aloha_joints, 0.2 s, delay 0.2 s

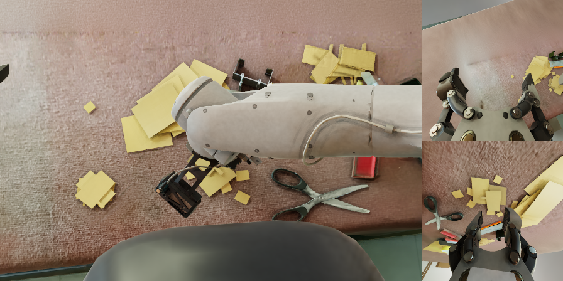R joints 15 -77 -25 -96 -25 -49 55, 347 -7 57, 0 1 -100, 68 73 1, 45. L joints 79 -54 -112 -126 38 -6 -76, 459 344 262, 81 -21 -55, -27 -96 -2, 121. Camera 184 3 928, 21 -1 -98, -3 -100 0
[1.373, -0.943, -1.955, -2.201, 0.660, -0.110, -1.324, 1.00, 0.265, -1.339, -0.435, -1.683, -0.439, -0.852, 0.962, 0.37]

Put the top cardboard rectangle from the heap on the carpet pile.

[1.373, -0.943, -1.955, -2.201, 0.660, -0.110, -1.324, 1.00, 0.202, -1.361, -0.450, -1.638, -0.496, -0.837, 0.948, 0.37]
